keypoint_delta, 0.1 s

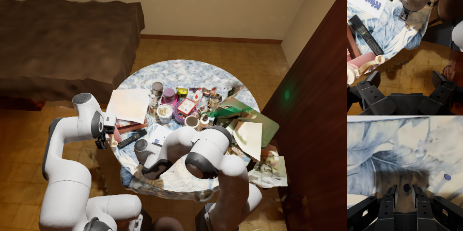R -166 1220 417, 0 100 1, 87 1 -50, 25. L -347 893 444, 0 100 -4, 3 -4 -100, 85. Camera 1250, 0 83 56, 100 0 0

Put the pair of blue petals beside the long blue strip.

R503501496498499505505499499 L500500500
